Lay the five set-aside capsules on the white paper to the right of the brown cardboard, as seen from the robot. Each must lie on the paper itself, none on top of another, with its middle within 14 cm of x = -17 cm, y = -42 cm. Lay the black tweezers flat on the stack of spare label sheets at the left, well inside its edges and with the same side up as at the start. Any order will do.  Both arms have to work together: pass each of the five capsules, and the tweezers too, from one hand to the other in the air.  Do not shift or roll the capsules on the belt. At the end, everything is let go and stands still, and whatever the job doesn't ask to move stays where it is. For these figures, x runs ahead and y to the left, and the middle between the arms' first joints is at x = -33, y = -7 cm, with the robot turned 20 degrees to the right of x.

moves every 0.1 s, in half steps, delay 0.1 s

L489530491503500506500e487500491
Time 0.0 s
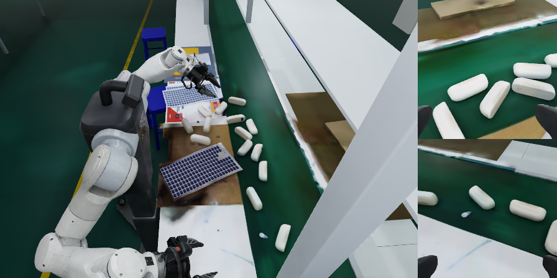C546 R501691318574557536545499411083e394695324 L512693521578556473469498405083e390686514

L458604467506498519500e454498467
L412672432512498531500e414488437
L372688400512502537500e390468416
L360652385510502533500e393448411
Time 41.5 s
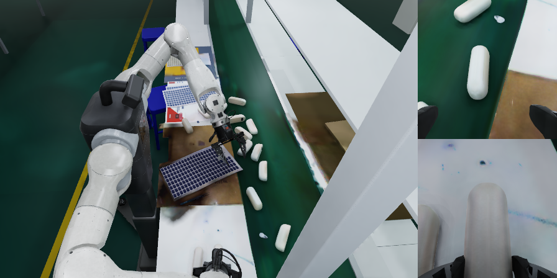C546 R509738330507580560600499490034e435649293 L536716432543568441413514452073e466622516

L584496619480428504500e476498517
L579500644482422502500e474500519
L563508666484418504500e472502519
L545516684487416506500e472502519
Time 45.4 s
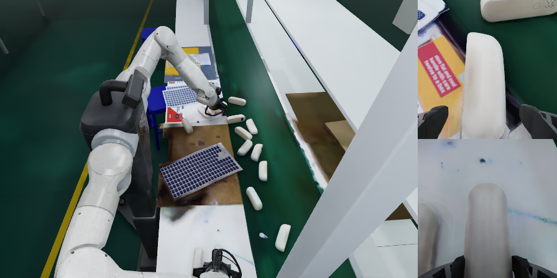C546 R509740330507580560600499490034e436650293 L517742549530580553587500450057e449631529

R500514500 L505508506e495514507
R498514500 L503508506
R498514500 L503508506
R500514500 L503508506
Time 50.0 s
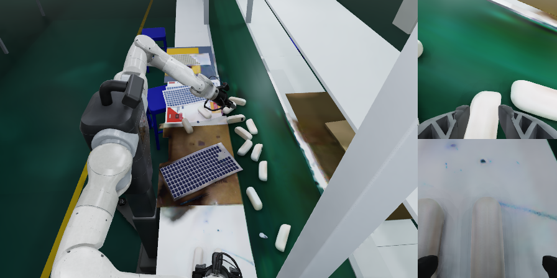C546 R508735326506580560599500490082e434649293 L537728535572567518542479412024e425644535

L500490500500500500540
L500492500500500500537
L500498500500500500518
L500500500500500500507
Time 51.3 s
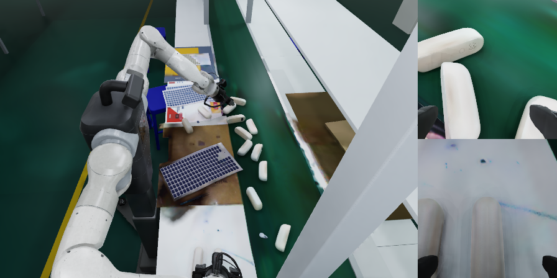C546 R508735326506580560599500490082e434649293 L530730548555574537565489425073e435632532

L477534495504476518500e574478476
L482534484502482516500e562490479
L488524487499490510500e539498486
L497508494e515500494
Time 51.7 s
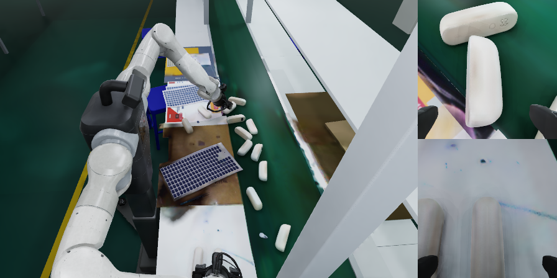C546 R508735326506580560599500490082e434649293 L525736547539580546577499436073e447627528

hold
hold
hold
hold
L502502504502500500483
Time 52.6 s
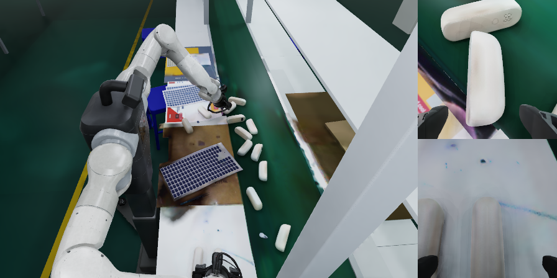C546 R508735326506580560599500490082e434649293 L526738548538580547578500437057e450628527

L504506504
L504506504
L504506504
L505506506
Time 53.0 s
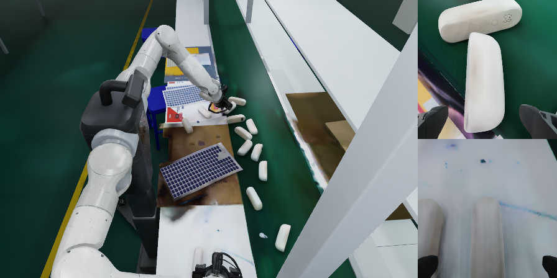C546 R508735326506580560599500490082e434649293 L527739549538580547578500437057e451629527

L502504504
hold
hold
hold
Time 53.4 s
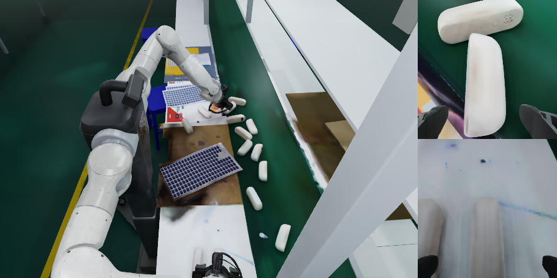C546 R508735326506580560599500490082e434649293 L527739549538580547578500437057e452630527

L504510504
L509520509
L509518511
L507512509
L505508506
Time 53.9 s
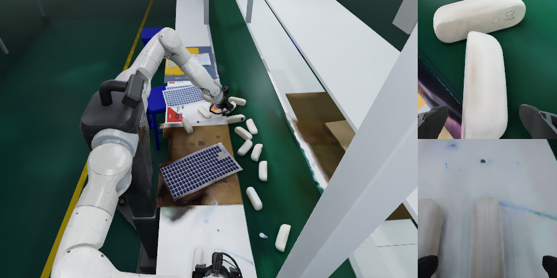C546 R508735326506580560599500490082e434649293 L528743551538580547578500437057e454631527

L504508504
L504508504
L505508506
L505508506
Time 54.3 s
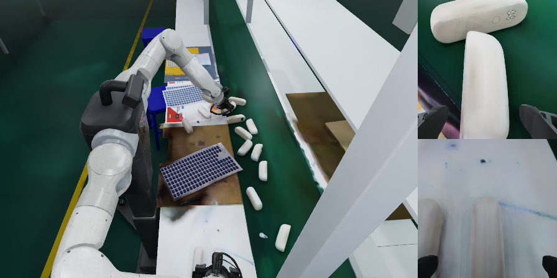C546 R508735326506580560599500490082e434649293 L529745552538580547578500437057e455632526

L504506504
L504506504
L507510505500500500490e500516504
L507512505500498500490e500518504
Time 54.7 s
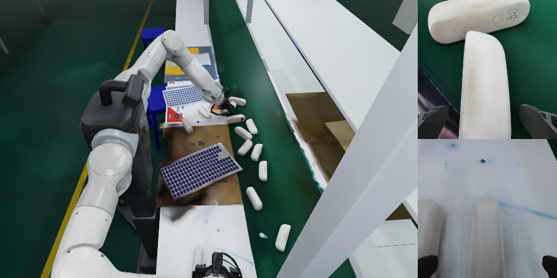C546 R508735326506580560599500490082e434649293 L530746553538580547578500437053e456634526

L503512508500498500494
L505510507
L505506506500500500476
L502500502500500500476
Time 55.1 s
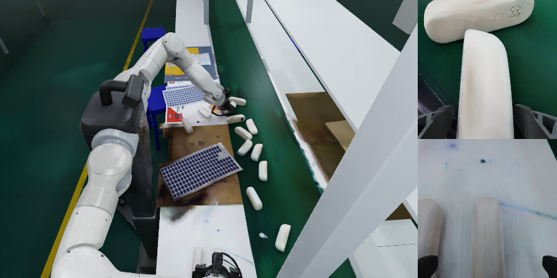C546 R508735326506580560599500490082e434649293 L531748554538580547578500438039e457636527

L500496500500500500485
L500492500500500500485
L500482500500500500485
L500474500
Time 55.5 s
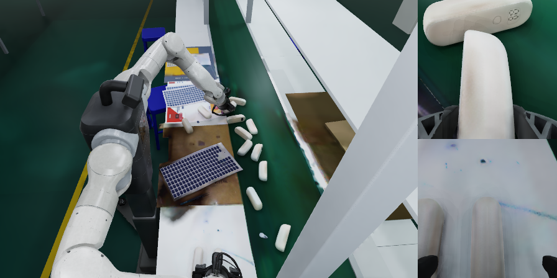C546 R508735326506580560599500490082e434649293 L531747554538580547578500438039e457635527

L500470500
L498472500
L500476500
L500474500
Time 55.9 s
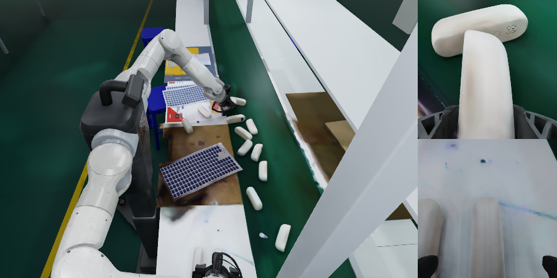C546 R508735326506580560599500490082e434649293 L531741554538580547578500438039e453632527

L500472500
L500472500
L500484500
hold
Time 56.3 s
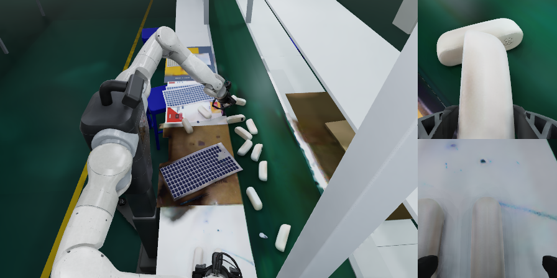C546 R508735326506580560599500490082e434649293 L531736554538580547578500438039e451631528

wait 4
Le498500500
L502494504500504498490e492498503
L505488507502510496490e483498506
L507484509501512494490e473498509
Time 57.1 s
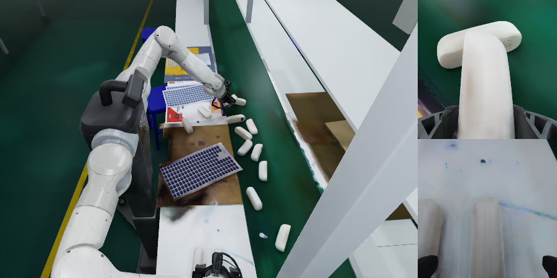C546 R508735326506580560599500490082e434649293 L532735555541579546576499435039e448630529

L509482507499516492490e465500512
L511480505499520490490e459502513
L508482497499524488490e453506513
L508484483499528488490e449512514
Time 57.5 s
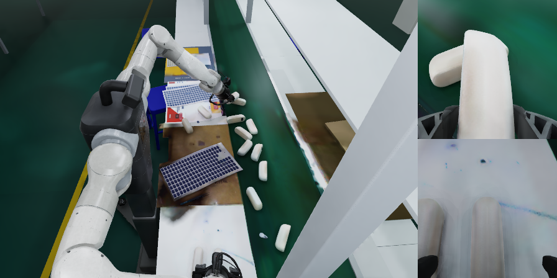C546 R508735326506580560599500490082e434649293 L534731556552576539565494424039e441631531

L509490469497532488490e447520514
L510494450493536489490e447528514
L512500430491540489490e451538512
L515502406491544489490e457546511
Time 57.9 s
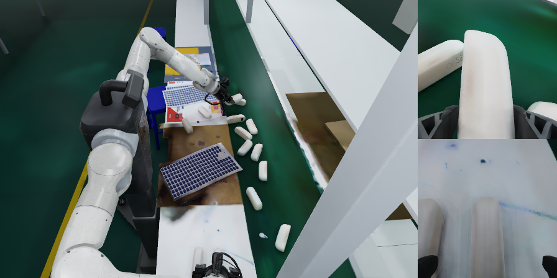C546 R508735326506580560599500490082e434649293 L536730546566572520541487410039e430637534

L515506384489548489490e465552508
L516504361489552489490e474558505
L516502341489556489490e484564502
L514494321488560487490e496566500
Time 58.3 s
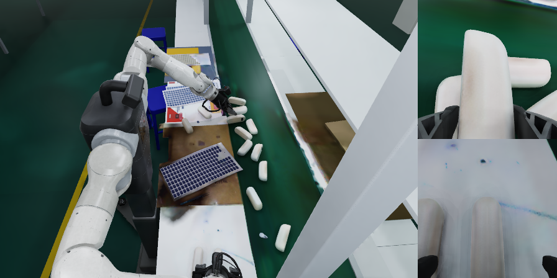C546 R508735326506580560599500490082e434649293 L538732522573568492508480402039e425647535

L509488312492564487490e510564497
L500480305496566486490e523562493
L492472304498568486490e535558490
L480468307502570486490e547550489
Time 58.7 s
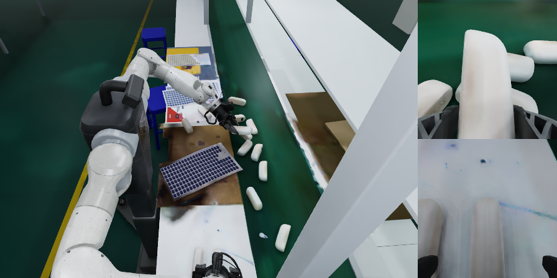C546 R508735326506580560599500490082e434649293 L538729477563560451454478414039e429662534

L472468322506568485490e555542486
L463468337512566485490e560532483
L457470356516562484490e564522481
L454474376520558484490e566512480
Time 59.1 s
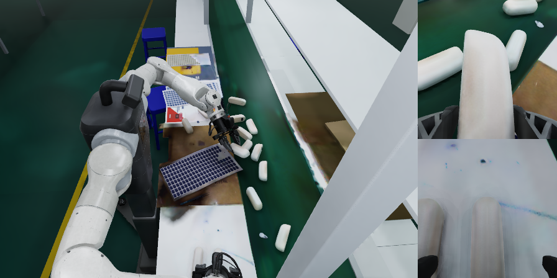C546 R508735326506580560599500490082e434649293 L530723443540561431417492445039e440669531

L454478399524554483490e564504479
L458482416524548483490e562498479
L463486436524542485490e558490479
L467492453526538485490e552486480
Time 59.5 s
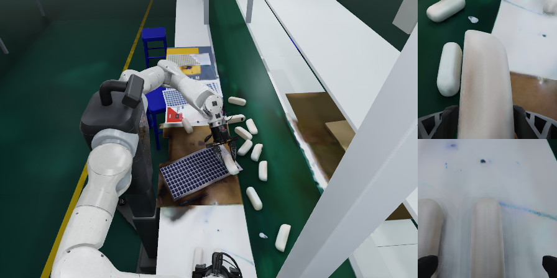C546 R508735326506580560599500490082e434649293 L523721427524569431404508474039e452670527

L476494465524532485490e546484483
L481496474521526488490e538482484
L486496483515518490490e527484489
L489498489511512493490e519488492
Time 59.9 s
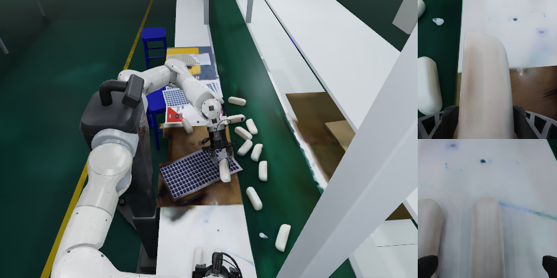C546 R508735326506580560599500490082e434649293 L518720420517578440402521499039e461667523

L493500495507508495490e511494495
L498498498e504498498
hold
hold
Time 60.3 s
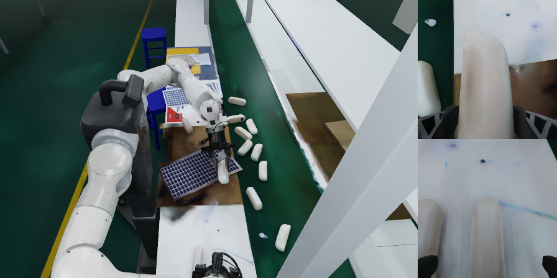C546 R508735326506580560599500490082e434649293 L517720419517580442403523503039e463665523

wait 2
R507500511e502500500
R528498547502500496500e518504500
R551492599503500492500e536508502
R563486646505498491500e555512506
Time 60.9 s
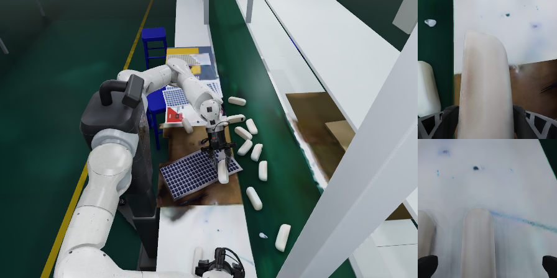C546 R514734335509579560599498488082e438650293 L517720419517580442403523503039e463665523

R559482679505496489500e570518510
R543476698503494490500e576522515
R521470705503492488500e579526521
R499464699502490486500e577528525
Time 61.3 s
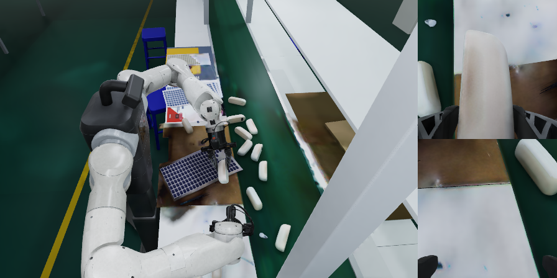C546 R525730374515578561599490490082e452654296 L517720419517580442403523503039e463665523

R476462682501490488500e572530530
R465460655501490488500e564528531
R460462625501492488500e552524528
R464470589501494490500e537518522
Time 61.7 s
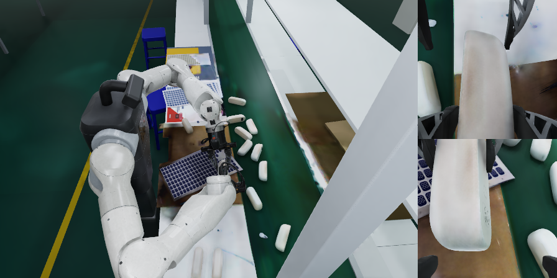C546 R520723405519577562598481494082e464659301 L517720419517580442403523503038e463665523

R476480553501494492500e522512514
R490492519e509506505
R498498504
hold
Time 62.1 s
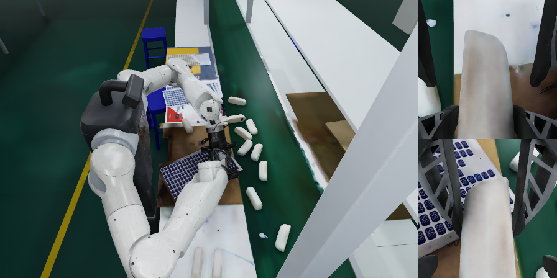C546 R516720412520576562597477497082e468661303 L517720419517580442403523503038e463665523

hold
hold
R500500500500500500460
R500500500500500500460
R500500500500500500460
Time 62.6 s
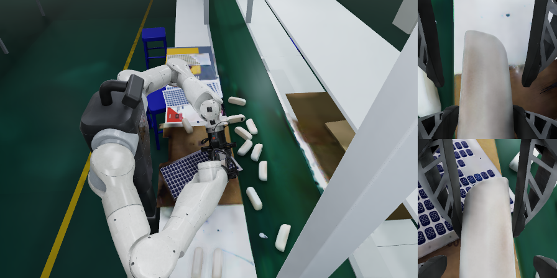C546 R516720412520576562597477497049e468661303 L517720419517580442403523503038e463665523

R500500500500500500474
R500500500500500500485
R500500500500500500485
R500500500500500500486
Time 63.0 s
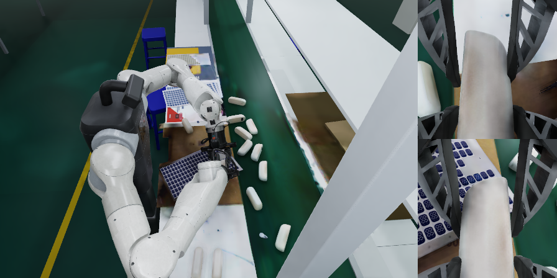C546 R517720412520576562597477497039e468661303 L517720419517580442403523503038e463665523

L500500500500500500537
L500500500500500500537
L500500500500500500527
L500500500500500500507
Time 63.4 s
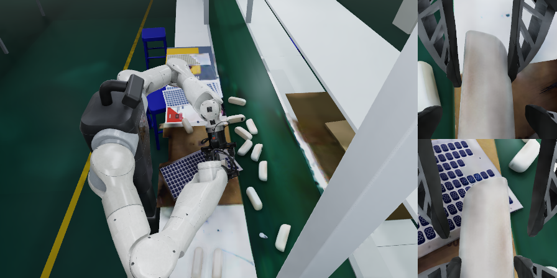C546 R517720412520576562597477497039e468661303 L517720419517580442403523503073e463665523

hold
hold
R499504490498500500490e496496496
R495518458494500503490e478484484
R489534417489502505490e452468471
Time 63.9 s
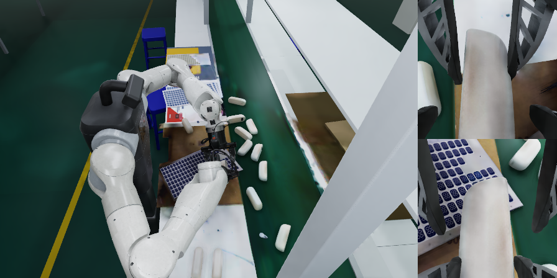C546 R516721409519577561597478497039e464659301 L517720419517580442403523503074e463665523

R478546380485504508490e427460462
R460548362485506512490e405460460
R442546358490508515490e387466465
R425540374498508516490e376478474
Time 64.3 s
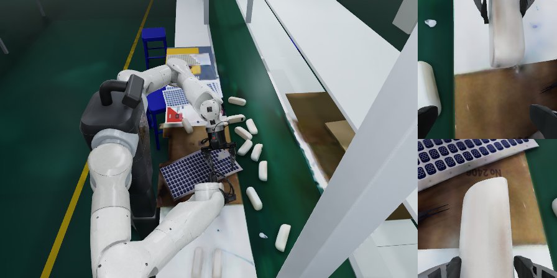C546 R508731382515583553599485496039e447653295 L517720419517580442403523503074e463665523

R412538397504508518490e376490486
R405532428508508517490e383508497
R417520463514506515490e398520506
R436514485513504511490e425522511
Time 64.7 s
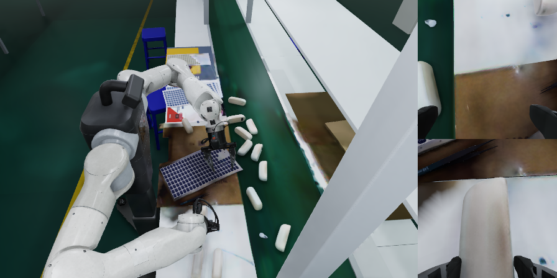C546 R490737365507582557600498491039e426652293 L517720419517580442403523503074e463665523

R463508496509504505490e455514509
R486502502e482506504
R496500502
hold
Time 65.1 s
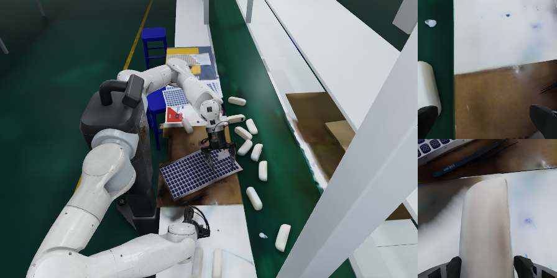C546 R486739364506580559599500489039e418654294 L517720419517580442403523503074e463665523

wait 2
L503504508500498502500e498498502
L511516529501496506500e491492507
L526534566501492512500e481484514
L538544602502488516500e472478521
